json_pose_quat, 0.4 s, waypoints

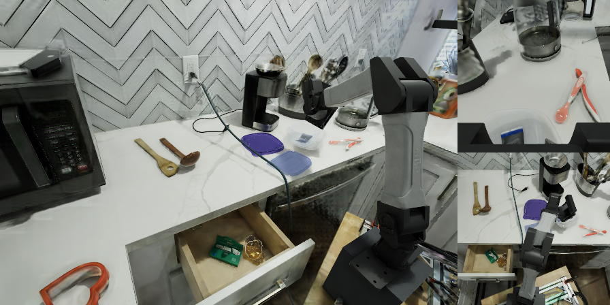R 464 -256 95, 28 -86 -42, -96 -23 -16, 33. Camera -73 503 474, 72 -44 -53, -49 -87 5
{"arm": {"position": [0.464, -0.256, 0.095], "rotation": [0.277, 0.634, -0.555, 0.461], "gripper": 0.033}}

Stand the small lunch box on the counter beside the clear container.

{"arm": {"position": [0.461, -0.255, 0.060], "rotation": [0.291, 0.654, -0.549, 0.432], "gripper": 0.032}}
